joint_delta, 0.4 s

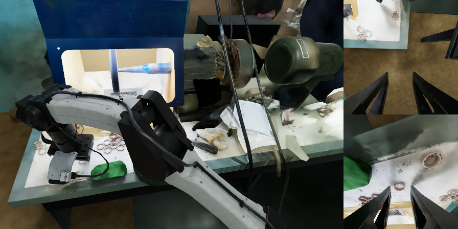R joints 57 151 138 -73 10 -114, 310 168 20, 18 -4 -98, 16 99 -1, 42. L joints 33 94 74 -76 8 118, 234 375 132, 0 -18 -98, -99 -11 2, 49. Camera -84 3 549, 72 -18 -67, -16 -98 9

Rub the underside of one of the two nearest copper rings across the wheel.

R495498487503492497499 L500500500500500500499
